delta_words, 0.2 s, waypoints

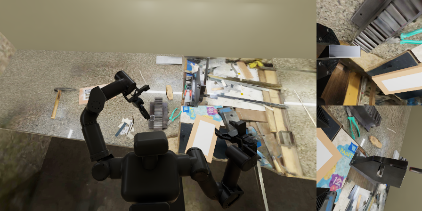R 385 1026 412, -32 57 75, 91 -3 41, 103. L -101 1101 499, 43 77 -47, 53 -64 -56, 23. Camera 1289, -2 88 47, 100 2 0

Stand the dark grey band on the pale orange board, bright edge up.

L right 50 up 24 tipnear 5 ccw 3 tipright 7 close 11
